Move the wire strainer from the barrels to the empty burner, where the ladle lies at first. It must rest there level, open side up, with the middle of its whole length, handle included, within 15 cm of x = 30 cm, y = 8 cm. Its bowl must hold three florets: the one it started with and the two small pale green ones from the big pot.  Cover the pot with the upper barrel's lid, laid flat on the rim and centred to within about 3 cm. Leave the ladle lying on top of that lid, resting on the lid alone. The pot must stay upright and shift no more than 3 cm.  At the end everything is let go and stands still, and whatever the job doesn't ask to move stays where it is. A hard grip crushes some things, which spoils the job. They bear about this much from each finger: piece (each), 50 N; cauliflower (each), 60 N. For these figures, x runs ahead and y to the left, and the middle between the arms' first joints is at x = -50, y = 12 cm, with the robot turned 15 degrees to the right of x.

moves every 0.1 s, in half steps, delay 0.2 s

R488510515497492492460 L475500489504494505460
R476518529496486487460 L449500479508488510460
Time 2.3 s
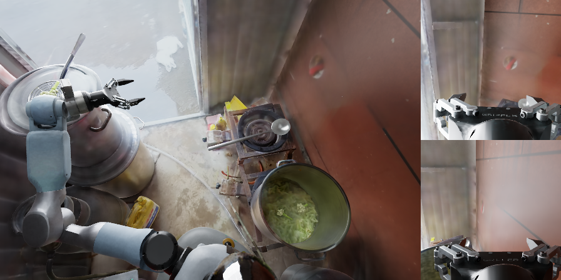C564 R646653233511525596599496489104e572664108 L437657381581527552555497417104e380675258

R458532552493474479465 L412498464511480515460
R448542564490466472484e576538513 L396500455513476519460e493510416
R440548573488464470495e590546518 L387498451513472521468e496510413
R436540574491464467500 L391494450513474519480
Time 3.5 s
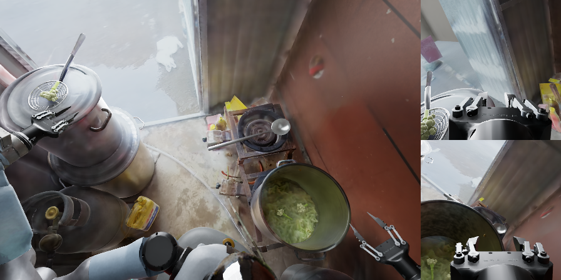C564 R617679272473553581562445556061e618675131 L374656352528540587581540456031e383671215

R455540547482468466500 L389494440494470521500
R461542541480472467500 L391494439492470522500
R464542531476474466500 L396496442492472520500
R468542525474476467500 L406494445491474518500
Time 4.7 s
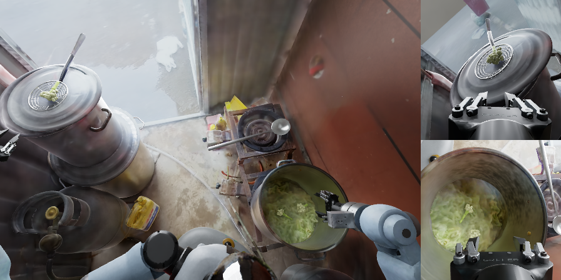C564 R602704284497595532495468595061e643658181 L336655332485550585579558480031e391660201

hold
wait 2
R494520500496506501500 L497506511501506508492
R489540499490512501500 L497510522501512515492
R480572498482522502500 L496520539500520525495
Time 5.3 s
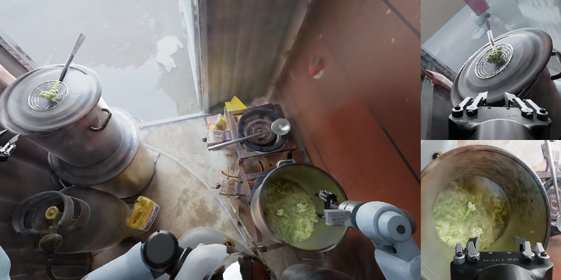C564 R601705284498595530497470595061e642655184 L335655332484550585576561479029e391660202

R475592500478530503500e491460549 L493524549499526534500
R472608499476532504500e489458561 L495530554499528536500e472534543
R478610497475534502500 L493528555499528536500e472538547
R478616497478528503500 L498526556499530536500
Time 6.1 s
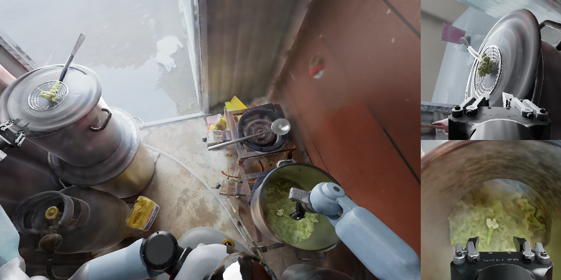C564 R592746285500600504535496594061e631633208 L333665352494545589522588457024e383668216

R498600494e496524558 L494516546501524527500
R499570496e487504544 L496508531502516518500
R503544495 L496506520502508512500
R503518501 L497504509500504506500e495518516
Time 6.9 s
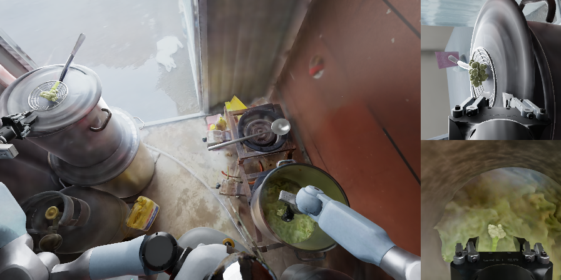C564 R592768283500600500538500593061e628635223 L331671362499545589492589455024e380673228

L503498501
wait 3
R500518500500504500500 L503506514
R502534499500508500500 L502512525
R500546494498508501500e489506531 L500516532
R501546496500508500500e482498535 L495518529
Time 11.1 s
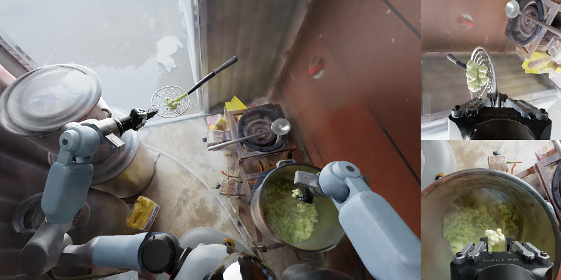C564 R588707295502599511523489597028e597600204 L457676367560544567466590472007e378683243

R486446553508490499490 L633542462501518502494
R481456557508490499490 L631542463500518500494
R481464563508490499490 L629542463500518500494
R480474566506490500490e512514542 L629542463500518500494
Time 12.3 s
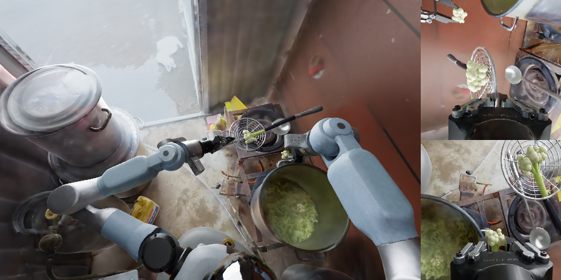C564 R576693332497597525504475597028e596607225 L534701347578544544457589485007e390680285

R479508568507494502490 L612536469500516500494
R484520558505496503490e511536547 L580524480499510498494
R486526547504496501490e520538542 L551516487499506498494
R488536534 L521504499
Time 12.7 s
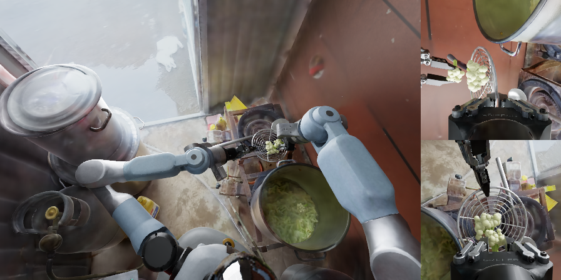C564 R571696345495596529499471596028e596612235 L556709340582545535456589489007e402681302

R490538527 L507498502
R496536518 L501496502
R498532513e523530518 L503496501
R503518508e522524509 L502496499
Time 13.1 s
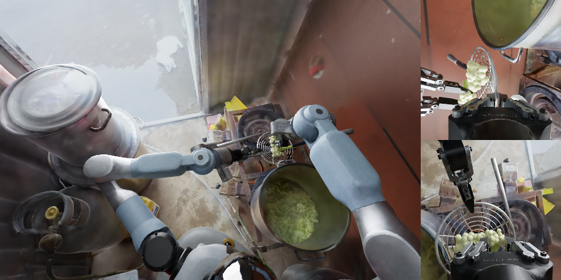C564 R569703350494595530498470595028e599617241 L558710340583545534456589490007e406682306

R496506501 L502496499
hold
hold
hold
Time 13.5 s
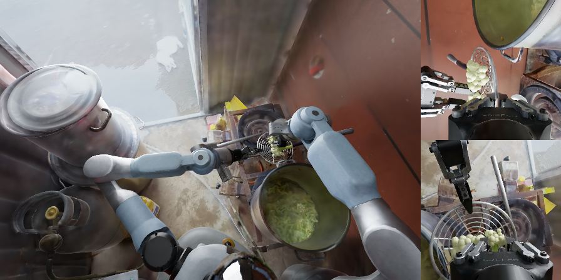C564 R569706351494595530498470595028e601620243 L558709340583544535456589490007e406682306

hold
R500498500501500502514
R500498500501500502514
R500500500500500500512
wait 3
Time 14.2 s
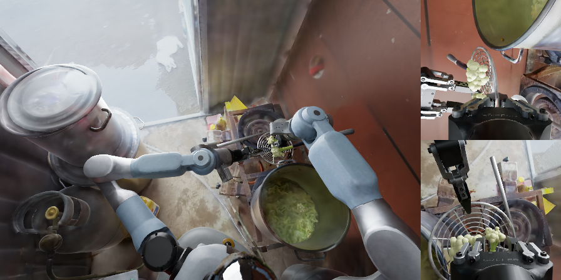C564 R569705351494595530499470595040e601620243 L559710340583544534456589490007e406682306

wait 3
R503472491
R506444479
R532440451497502499530
R556454428495504497530e542486435
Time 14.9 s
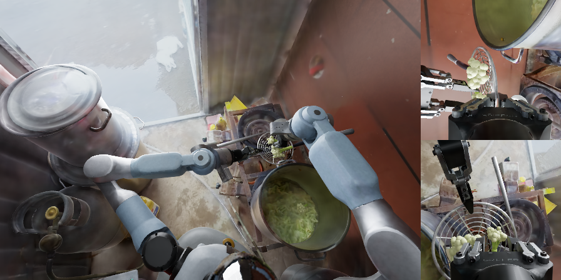C564 R570701349494595529498471596040e602619239 L559710340583544535456589490007e406682306

R576480407491504497522e554494427
R578498398487504500507
R583506394487506498500
R585506396488506496500
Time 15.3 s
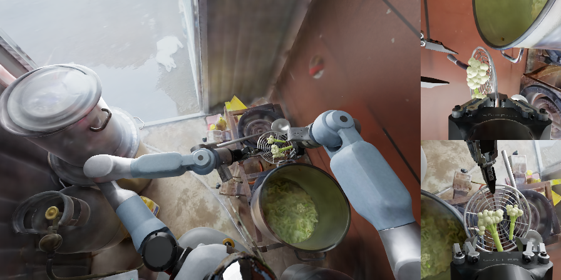C564 R584695332496597523501477597070e610616227 L559709340583544535456589490007e406682306

R583514396486502496500
R583524396486500496500
R576552405487494498500e523504435
R566574413487488498500e520508447
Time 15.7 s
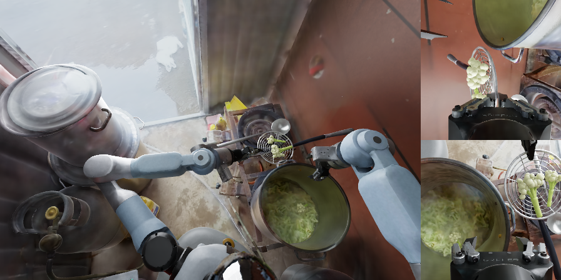C564 R602698311499599514503486599070e617617212 L559709340583544535456589490007e406682306

R556600427489484497500
R541614440489480499500
R527628449487478500500
R523632456489476499500
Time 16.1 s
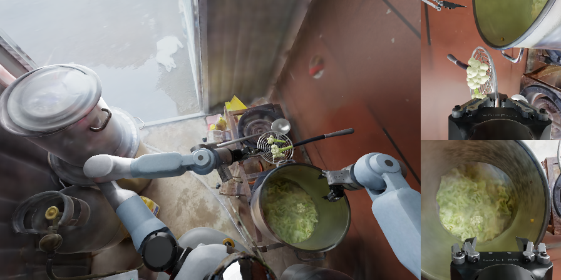C564 R615716296500600507491493599070e623621204 L559709340583544535456589490007e406682306

R516634465492480501500
R511636471492486503500
R506630479494492502500
R501624485
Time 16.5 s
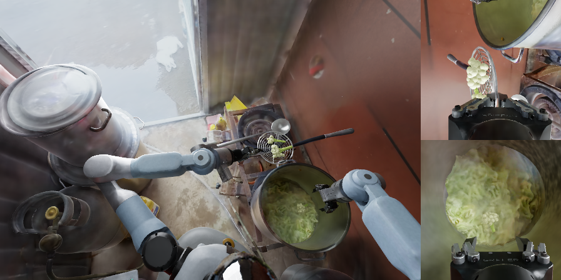C564 R619743290500600502476498597070e629629207 L559709340583544535456589490007e406682306

R497590491
R497558492
R500524500e509518508
R502508499e508512499
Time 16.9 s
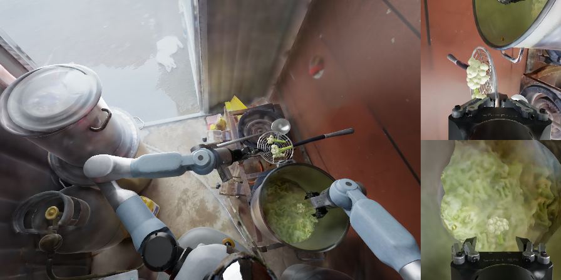C564 R619761288500600500475500597070e632636213 L559709340583544535456589490007e406682306

hold
hold
hold
hold
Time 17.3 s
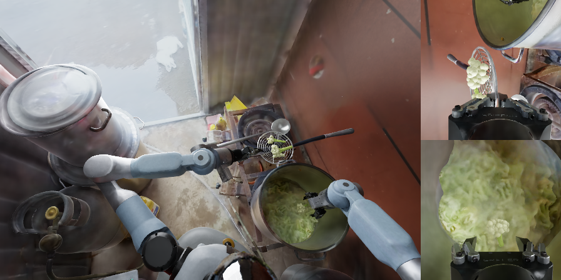C564 R619762288500600500475500597070e633638214 L559709340583544535456589490007e406682306

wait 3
R492518503
R483536506
R484548503
R492550501
R499542498
R501534497
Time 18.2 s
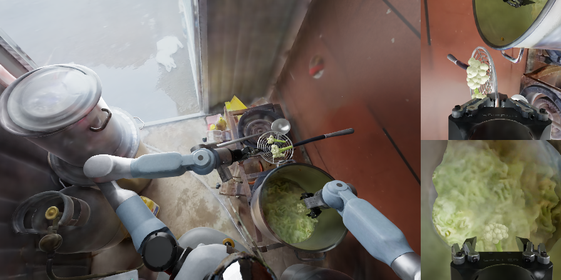C564 R617771289500600501476499597070e633641218 L559709340583544535456589490007e406682306

R500518500500498500460
R500506500500498500460
R499500503500500500460
R498500501500500500460
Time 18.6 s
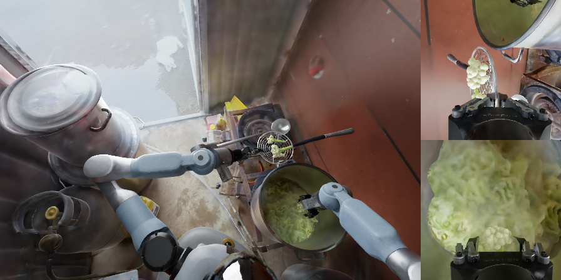C564 R617775289500600500475500597043e634643220 L559709340583544535457589490007e406682306

R498500501500500500463
R498500501500500500463
R500500500500500500463
hold
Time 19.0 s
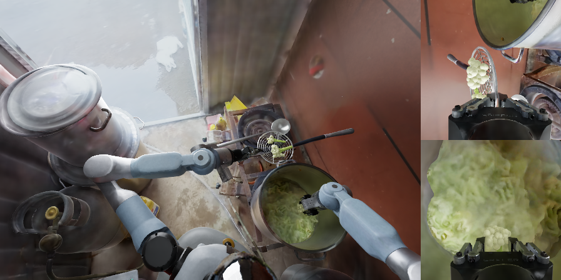C564 R617774289500600500475500597038e633641218 L559709340583544535457590490007e406682306

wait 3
R498468501
R498436501
R495396510504506499490
R490374514506512500490
R484364522508516499490e493464448
R481366525508520499490e491470454
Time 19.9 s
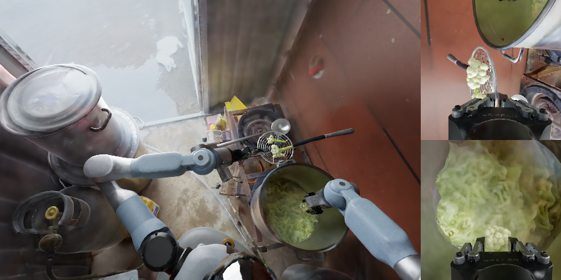C564 R616753290500600501482499598038e632635212 L559709340583544535457590490007e406682306

R477366527509522501490
R482364527511522501490
R484364528510522499490
R482364529510522499490
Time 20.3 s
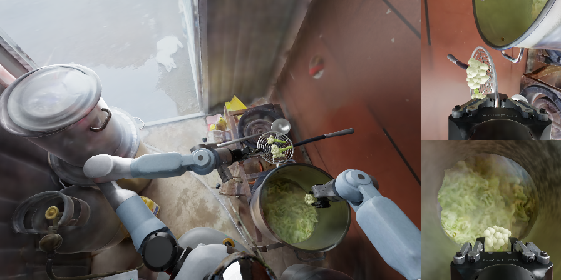C564 R612730294499600506496494600038e629628205 L559709340583544535457590490007e406682306

R473370539510518499490
R463374548511516501490
R442398566513510500490
R427416579515504501490e442454542
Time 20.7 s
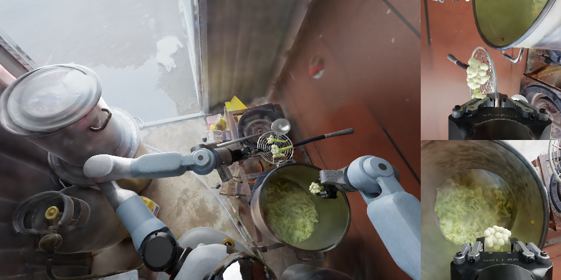C564 R605704301500599512510488599038e621619205 L559709340583544535457590490007e406682306

R413450586513496502490e443462557
R415470592513492500490
R407492592511488503490
R405496595511488503490
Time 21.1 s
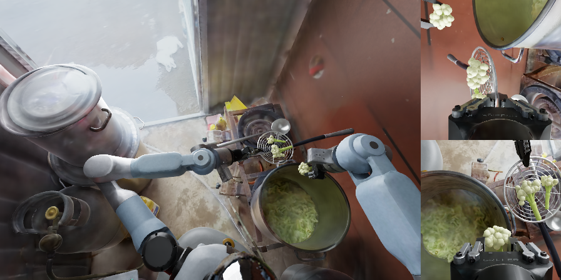C564 R588692318499598521509479597038e611613215 L559709340583544535457590490007e406682306

R408500592509488503490
R412504589509488503490
R438516567507492502490
R461526547504494501490
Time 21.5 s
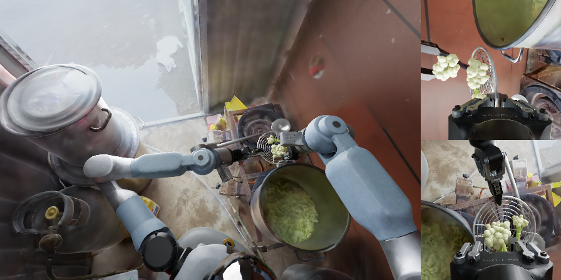C564 R567693338495596529500471596038e604614230 L559709340583544535457590490007e406682306

R479534532e508528535
R485540524e513532532
R491538516
R496534512
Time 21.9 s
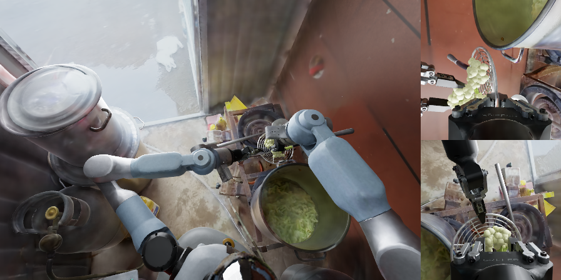C564 R563699344494595530499470595038e602617238 L559709340583544535457590490007e406682306

R498518507
R500508500
hold
hold
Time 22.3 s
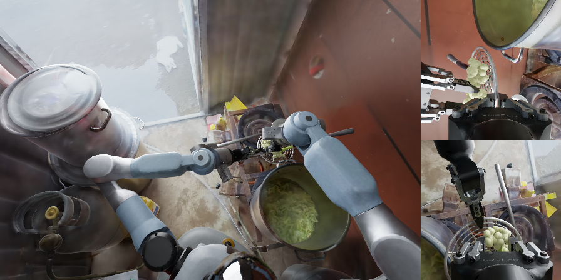C564 R562704346494595530499470595038e603620241 L559709340583544535457590490007e406682306

R500500500500500500514
R500500500500500500514
R500500500500500500512
hold
hold
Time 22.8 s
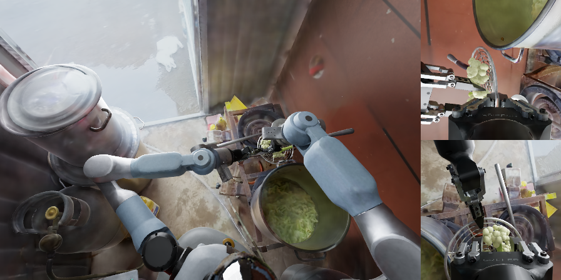C564 R562704346494595530499470595049e603620241 L559709340583544535457590490007e406682306

hold
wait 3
R501474491
R505448484
R519428468504502501500 L490502527
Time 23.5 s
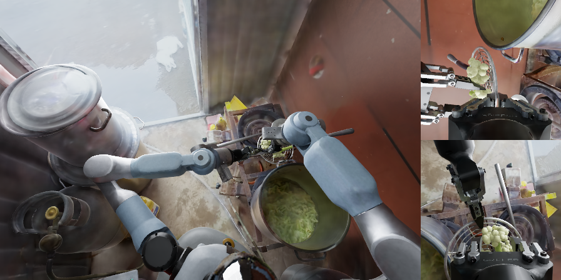C564 R563703345494595529499471596050e603619238 L559709340583544535457590490007e405682306

R533426455506506500500 L480504555
R557440432508510499500 L465506598500494500494
R571456417511512501500e559490385 L458510620498492501494
R581464409513516500500 L453518630498492501494
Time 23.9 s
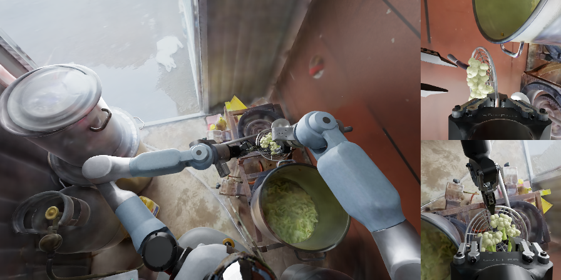C564 R569689336495594534503467594050e608615226 L556710349583544534457590491007e404682305

R577466409512514498500 L453526630500492500494
R580468410510514499500 L456542627500494500494
R584472411510516499500 L461554623498494501494
R585476415508516497500 L464572613497494503494e522500522
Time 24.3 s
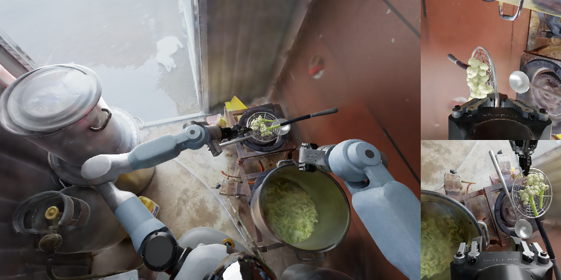C564 R587681318499591542514458590050e618616201 L548713373582543537457590490007e405683305

R585478415506514498500e514524390 L468584606498494501494e527500525
R591482419506516498500e509530394 L474598593499494503494
R595484420508518497500 L477608584499494503494
R596490421506518498500 L485618568
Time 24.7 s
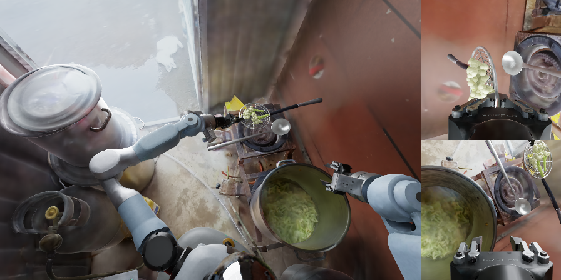C564 R606676301506588547523453585050e624623179 L542729394581543539457590489007e410685309

R597492423504518499500 L485624562
R598494427504518499500e498542425 L486626558496494501494e551516533
R598494427504516499500e493542429 L486626558498494501494e560514535
R595494430504516499500 L486618553
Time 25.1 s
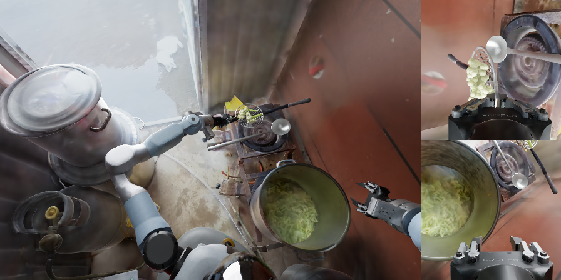C564 R627674285514586548533450580050e626633163 L541751406581543540458590487007e419690315

R587492437506516498500 L485612549499496504494
R561492456504512499500e489520461 L486588534
R535494473503508501500e480494473 L489562518e539504516
R520496485 L493544511e535494516
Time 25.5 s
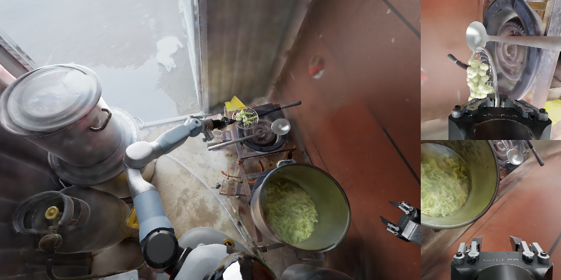C564 R644674273520585549541448575050e626641152 L540772415580544541457589487007e430694321

R507496496 L494542508
Re478472491 L496538508
Re472464491 L497540503
R507498496 L496538501e528500509
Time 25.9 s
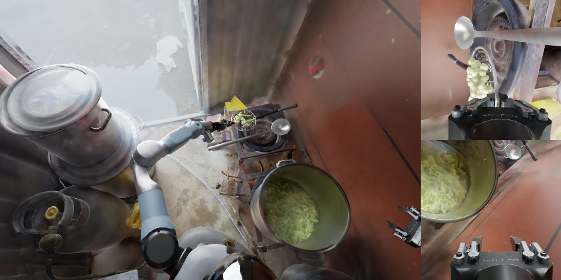C564 R646674272520585549542448574050e624639150 L539780416579544542457589487007e436696323

R504500499 L496534501e531494511
Re482480496 L496520501
Re481478494 L497506503
R503498497 L497502503
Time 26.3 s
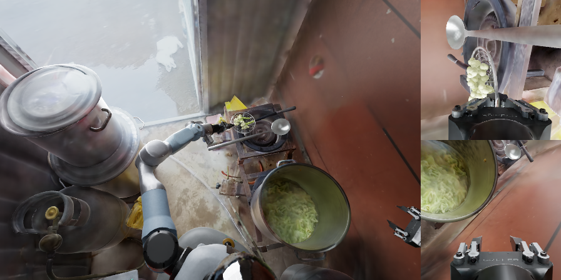C564 R646674271520585549542448574050e621636149 L539786416579544542457589486007e440697324

hold
hold
hold
hold
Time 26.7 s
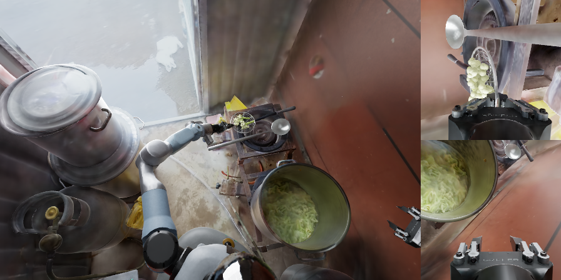C564 R647673271521585549542447574050e620635148 L539786416579544542457589486007e441697324

hold
hold
hold
L500500500500500500516
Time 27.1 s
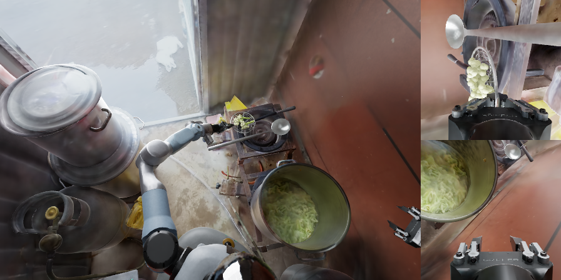C564 R646673271521585549542447574050e619634148 L539786416579544542457589486007e441697324

L500500500500500500516
L500502500500500500513
hold
L499502498
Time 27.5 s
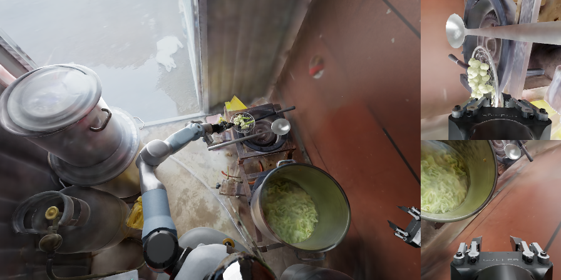C564 R646673271521585549542447574050e619634148 L539785417579544542457589487020e441697324

L501502496
hold
hold
hold
L476488491
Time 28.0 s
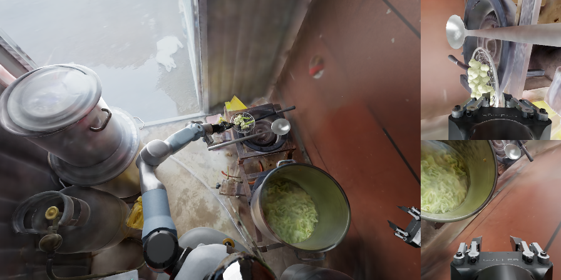C564 R646673271521585549542447574050e619634148 L539786416580544542458590486021e439696324

L458476480
L445446474
L449422467
L441404461501496496523e408428459
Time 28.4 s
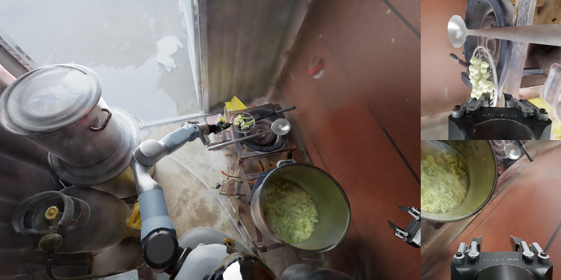C564 R646673271521585549542447574050e619634148 L531781413579545542457589486021e431691321

L432402453501492496523e398436441
L419414441500486494516
L414418438501482489500
L414426432499482490500
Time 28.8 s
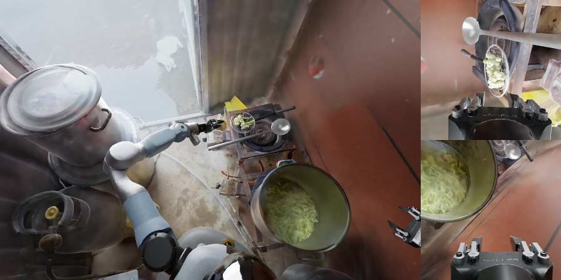C564 R646673271521585549542447574050e619634148 L512760405576541550462591483043e408681306

L413424436501482491500
L412420439503482491500
L413420441503480491500
L411420443503478491500
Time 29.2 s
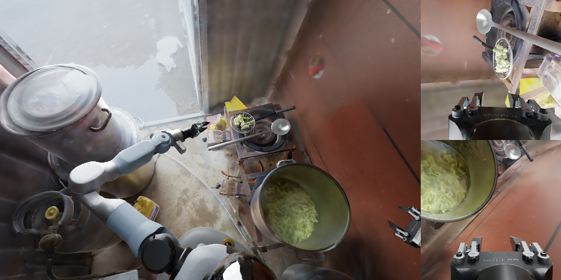C564 R646673271521585549542447574050e619634148 L494748394571538560468592479043e391680285

L411418443504480492500
L408418444504480494500
L406418447506478494500
L406420447507478496500
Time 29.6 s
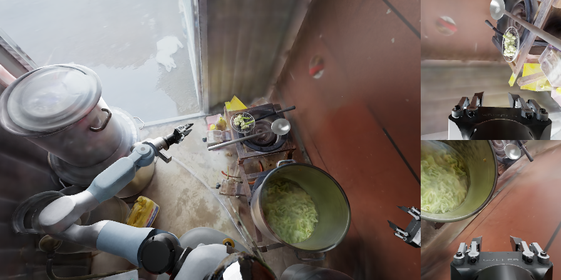C564 R646673271521585549542447574050e619634148 L473733383562534571477594475043e380684255

L404422448505476496500e504502368
L404422448505476496500e514496373
L404424448506476498500
L403424448506476500500
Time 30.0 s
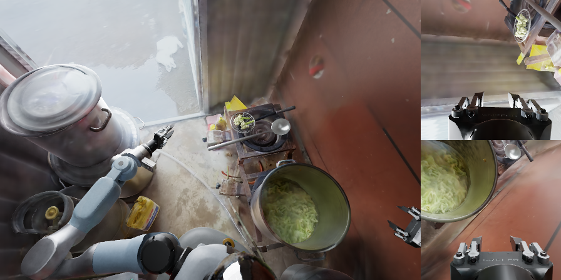C564 R646673271521585549542447574050e619634148 L452718372549529582484596475043e380686228

L403424448506478500500
L401426449506476498500
L397428450506474498500
L396430448504474499500
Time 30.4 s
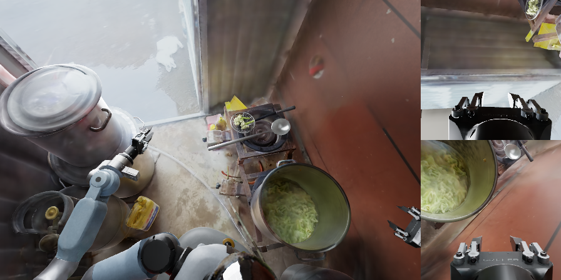C564 R646673271521585549542447574050e619634148 L431703362534526591490597476043e387686205

L394432449502472499500
L392434450501468502500
L389436451499466503500
L389438453498466501500
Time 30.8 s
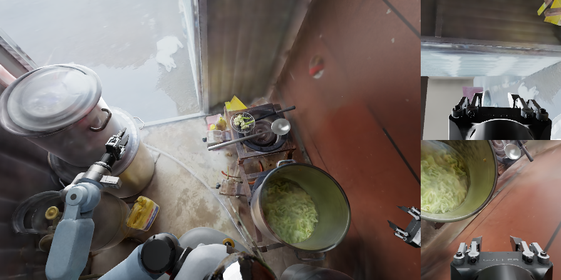C564 R646673271521585549542447574050e619634148 L408690351514524596497597476043e396685190

L385440452496464499500
L380444451494462500500
L379444452492460501500
L386450456492460501500
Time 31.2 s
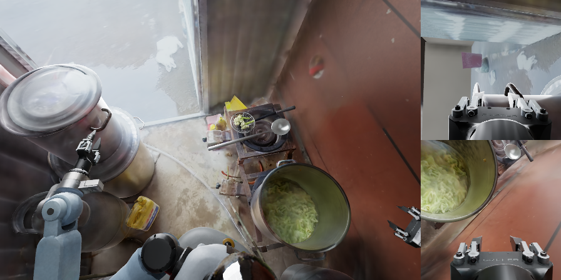C564 R646673271521585549542447574050e619634148 L384678342489528595504596472043e402679183

L391452458492462501500
L424468468494474500500
L449476479496482501500e491498509
L478490491498492501500e491512509
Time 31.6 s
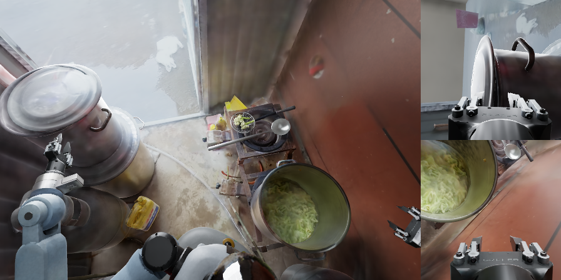C564 R646673271521585549542447574050e619634148 L363670333466533588512594469043e404672181

L496492501
hold
hold
hold
